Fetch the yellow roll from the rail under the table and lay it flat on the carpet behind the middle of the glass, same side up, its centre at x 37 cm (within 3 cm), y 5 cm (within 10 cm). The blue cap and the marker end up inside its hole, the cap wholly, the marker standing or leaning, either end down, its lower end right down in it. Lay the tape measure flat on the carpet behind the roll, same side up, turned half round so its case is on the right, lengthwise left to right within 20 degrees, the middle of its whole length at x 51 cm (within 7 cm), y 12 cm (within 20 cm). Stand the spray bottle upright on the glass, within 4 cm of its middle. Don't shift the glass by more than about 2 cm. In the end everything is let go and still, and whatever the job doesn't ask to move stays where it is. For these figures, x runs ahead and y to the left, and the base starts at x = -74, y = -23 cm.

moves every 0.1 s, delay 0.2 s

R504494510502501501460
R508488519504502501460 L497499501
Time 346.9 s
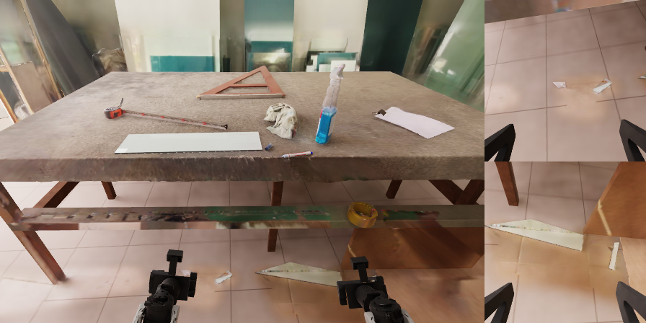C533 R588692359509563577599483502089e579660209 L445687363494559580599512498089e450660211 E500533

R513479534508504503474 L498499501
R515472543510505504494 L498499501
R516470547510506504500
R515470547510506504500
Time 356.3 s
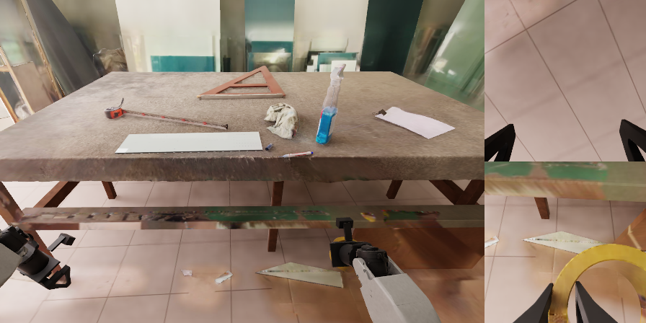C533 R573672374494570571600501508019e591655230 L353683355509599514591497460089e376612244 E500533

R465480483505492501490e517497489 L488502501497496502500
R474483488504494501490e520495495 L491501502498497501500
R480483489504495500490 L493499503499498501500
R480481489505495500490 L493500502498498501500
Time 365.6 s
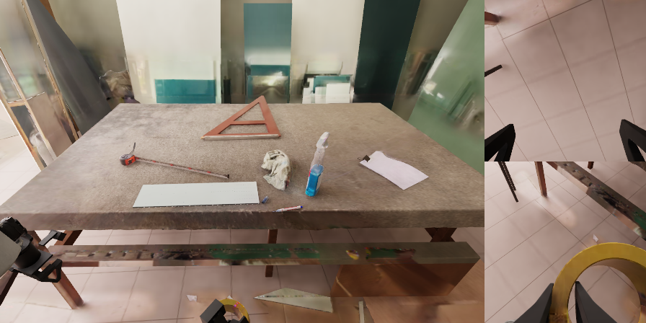C533 R478651309440562551564500577019e614633250 L342676359504600507595499470089e379603256 E500533

R500478500e500478500 L499477501e500476501
R500478500e500478500 L499476501e500476501
R500478500e500478500 L499476500e500476501
R501478500e500477500 L499476500e500476501
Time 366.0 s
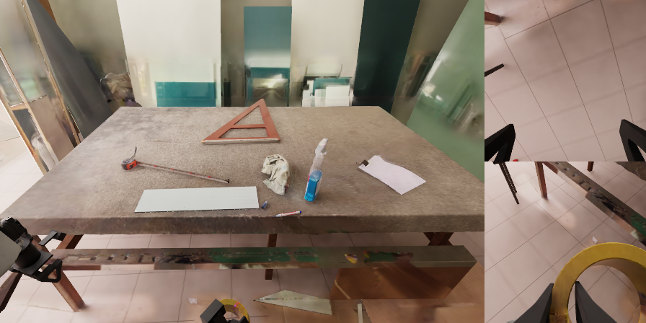C534 R481657310440562551565500576019e616638250 L345682360504600507595499469089e382609257 E500533

R500477500e500478500 L499476500e500476501
R500477500e500478500 L498476501e500476501
R500477499e500478500 L498476501e500476501
R500478499e500478500 L499476500e500476501
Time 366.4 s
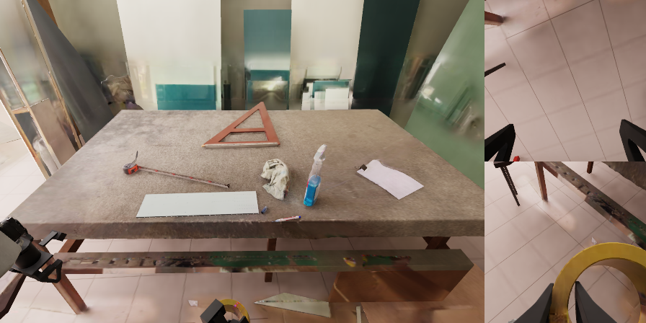C532 R479654308440562550564500577018e615636249 L343679357503600506595499470089e381606254 E500533

R500477499e500478500 L498476500e499476501
R500477499e500478500 L499477500e500476501
R500477499e500478500 L498476501e500477501
R500477500e500478500 L499477500e500477501
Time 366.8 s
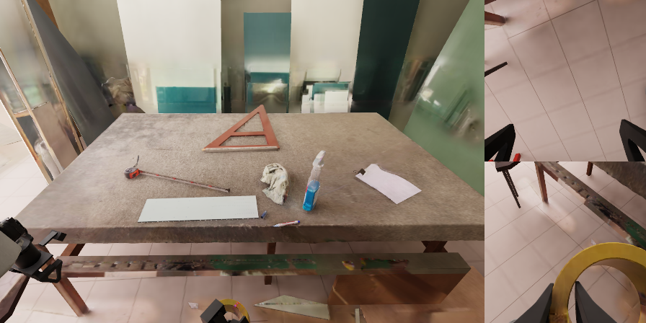C533 R482654309439562550563500577018e619636251 L346679357503600507596499471089e384606255 E500533

R500477499e500477500 L499476500e500476501
R500477500e500477500 L499477500e499476501
R500477500e500478500 L498476500e499476501
R500477500e500478500 L498476501e499476501
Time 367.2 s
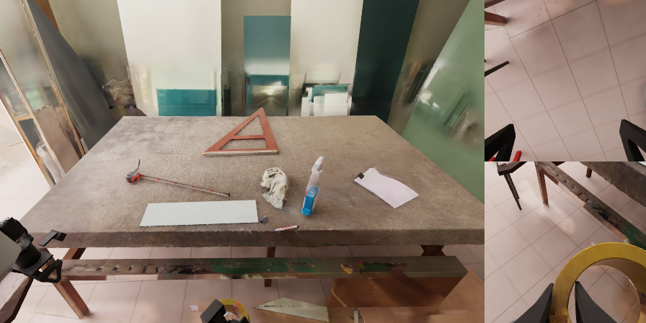C533 R479653307440562551564500577018e615635248 L343678357504600507595499470089e381605254 E500533

R500477500e500478500 L499476500e500477501
R500483500e500483500 L499482500e500483501
R501490500e500490500 L499489500e500489501
R501496499e500496500 L498496500e500495501
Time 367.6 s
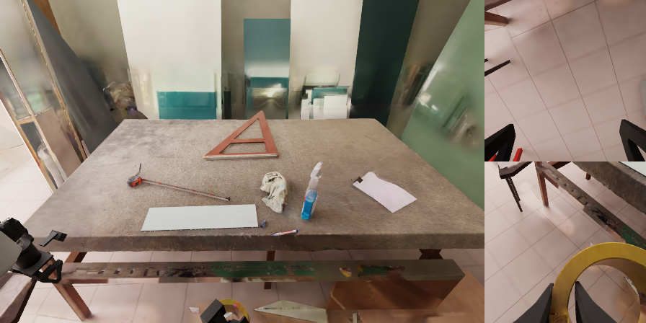C531 R486651312440562550564500577018e621633254 L349675362504600507595499470089e387603259 E500533

R500499499e500498500 Le500497502
Re500499500 L499498500e500497501
Re500499500 L499498500e500498501
L499498500
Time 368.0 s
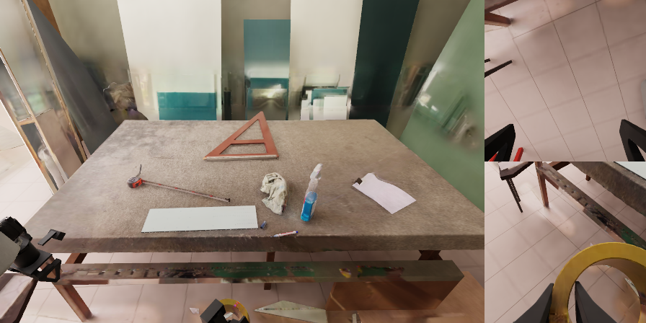C531 R486651312440562550564500577018e621633254 L349675362503600507595499470089e387603259 E500533

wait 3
E500635
E500635
E500596
E500525
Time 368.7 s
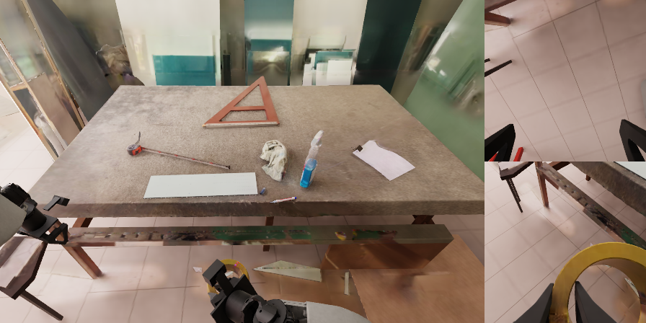C541 R477652309440562550564500577018e613634251 L340676359503600507595499470089e378604256 E500543

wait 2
B505500500
B510500500
B515499500
B518499500
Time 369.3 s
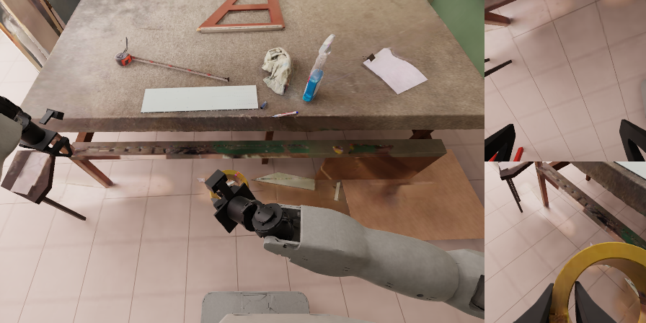C560 R484649307439562550563500577018e620631250 L346674356503600507596499471089e385601253 E500561

R500498501 B519499500
B520498500
R501498501 B520498500
B520498500
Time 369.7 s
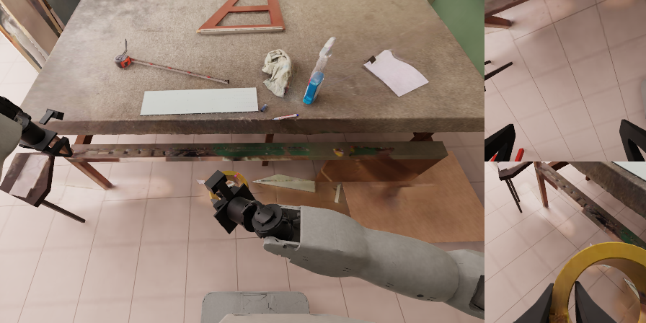C560 R479649308440562551565500576018e614630248 L343673360503600507595499469089e379600256 E500561

B520498500
B520498500
B520498500
B520498500
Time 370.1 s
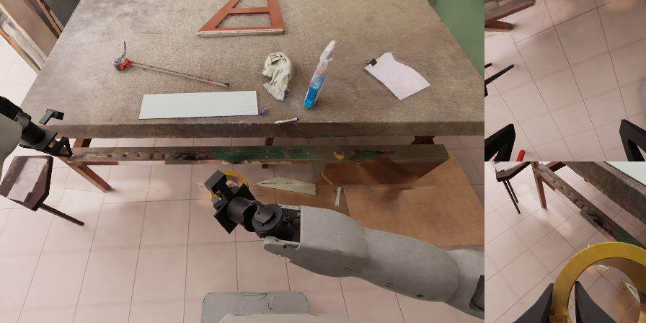C561 R486650304440562550564500577018e622632245 L349674354503600507595499470089e387602251 E500561

B520498500
B520498500
B520497500
B520497500
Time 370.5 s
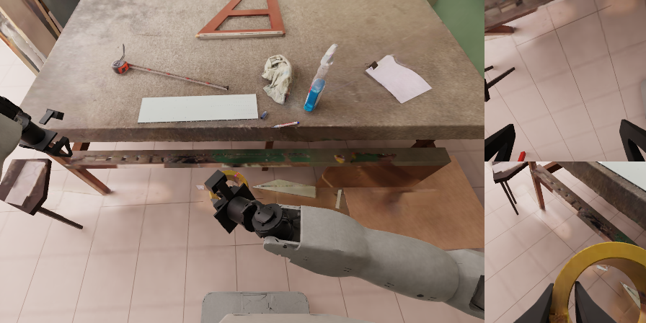C561 R481650305439562549563500578018e618631248 L343674352503600507596499471089e383601250 E500561

B520497500
B520498500
B520498500
B520498500
